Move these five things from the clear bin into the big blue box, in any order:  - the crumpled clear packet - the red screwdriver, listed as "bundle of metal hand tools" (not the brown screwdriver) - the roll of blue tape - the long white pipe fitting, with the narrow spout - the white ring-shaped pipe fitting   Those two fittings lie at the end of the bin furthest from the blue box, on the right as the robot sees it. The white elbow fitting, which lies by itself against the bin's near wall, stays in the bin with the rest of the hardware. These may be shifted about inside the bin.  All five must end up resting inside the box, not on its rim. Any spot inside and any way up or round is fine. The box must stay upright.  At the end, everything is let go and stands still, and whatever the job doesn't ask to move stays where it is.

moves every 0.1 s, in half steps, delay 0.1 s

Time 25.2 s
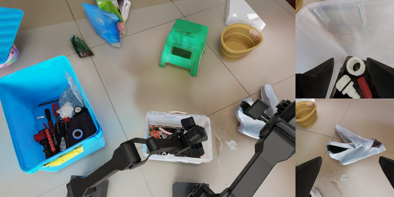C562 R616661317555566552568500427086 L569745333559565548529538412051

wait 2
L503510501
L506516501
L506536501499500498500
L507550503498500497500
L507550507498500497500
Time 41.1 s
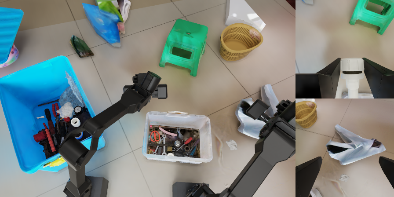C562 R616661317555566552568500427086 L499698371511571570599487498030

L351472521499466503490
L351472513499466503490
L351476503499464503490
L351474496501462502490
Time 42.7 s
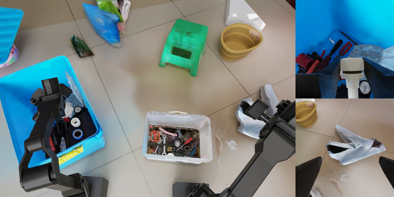C562 R616661317555566551568500427086 L390706349446574539548489587030

L455624446492484496490
L470620460497490495490
L486594480
L495574493
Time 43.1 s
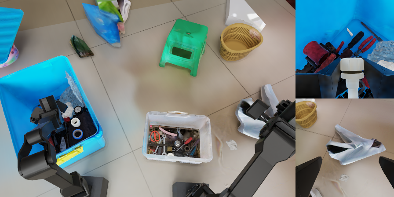C562 R616661317555566551568500427086 L382729339444577531537490592030

L499546503
L500534500
L502516499500502500520
L502508499500500500520
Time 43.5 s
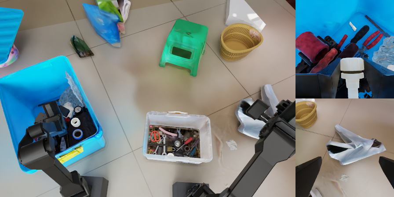C562 R616661317555566551568500427086 L381738338444577531537490592030

L500502500500500500519
hold
hold
hold
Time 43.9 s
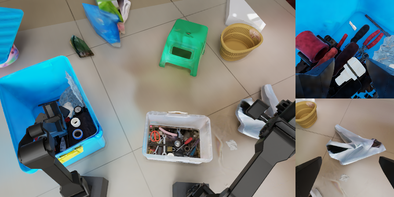C562 R616661317555566551568500427086 L381739338444577531538490592049

hold
hold
L500488500
L500476500499500503500
L503444501
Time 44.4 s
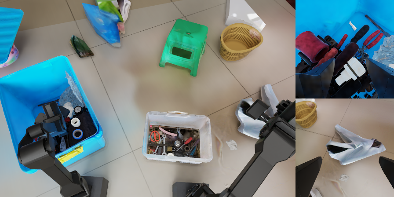C562 R616661317555566551568500427086 L381738338444577531538490592049

L506418501499500506500
L518394519502506503481
L532384536503512501481
L550382555505518497494
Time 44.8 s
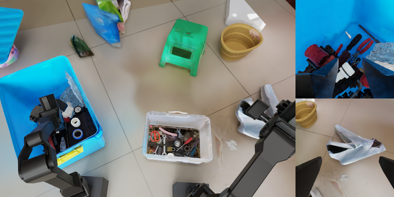C562 R616661317555566551568500427086 L383721341443575533541491591030

L563386566506524498507
L584402568503534498500
L599412565500542500500
L614426559497546502500
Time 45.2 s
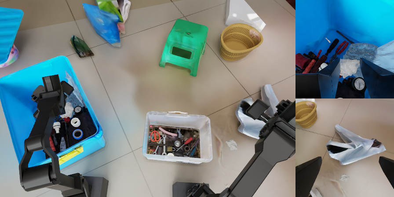C562 R616661317555566551568500427086 L397699355452575545557488581030

L620436553498548504500
L631456548495550503500
L639472542492550503500
L642492533490550502500
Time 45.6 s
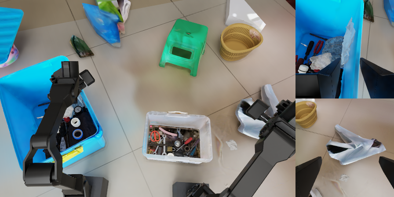C562 R616661317555566551568500427086 L422688366468575557581490558030

L645506526490550502500
L646518518490548502500
L646522511490546502500
L646528501490544502500
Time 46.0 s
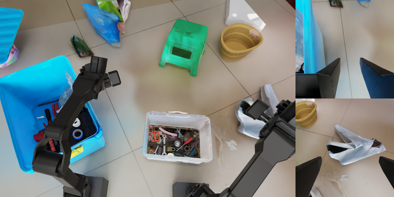C562 R616661317555566551568500427086 L451690371487579559596495528030

L646530496491544501500
L643532488492542503500
L644532480494542502500
L642536470494540502500
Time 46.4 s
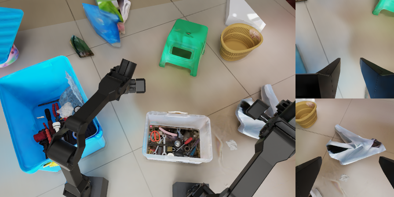C562 R616661317555566551568500427086 L480696370503583556600497499030

L639540465496538501500
L636544457496536501500
L633544454494536499500
L630548446496534498500
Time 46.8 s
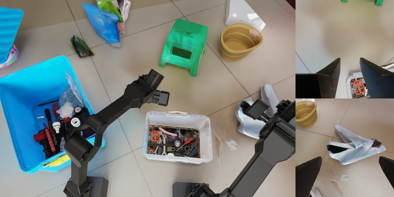C562 R616661317555566551568500427086 L508704362517585550596497473030

L624552441496532498500
L619560432496530498500
L615560430496530498500
L604570428497528499500
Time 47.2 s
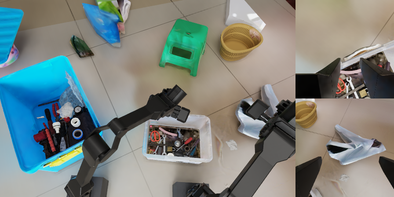C562 R616661317555566551568500427086 L533716350529586542588494452030

L596580428498526501500
L581594431498524504500
L571604434499524506500
L552598452501522504500
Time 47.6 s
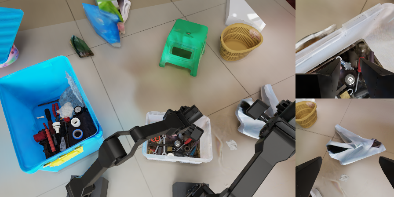C562 R616661317555566551568500427086 L551733335535587535578495437030

L537588465503522505500
L522560482502516503500
L512540492502510503500
L506516498
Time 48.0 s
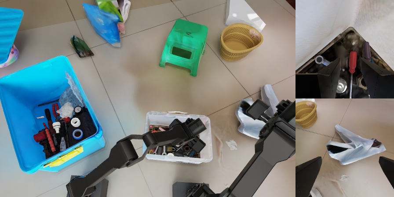C562 R616661317555566551568500427086 L557748329536588532569498428030

L503504501
hold
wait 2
L501510502
L503518501500502500500
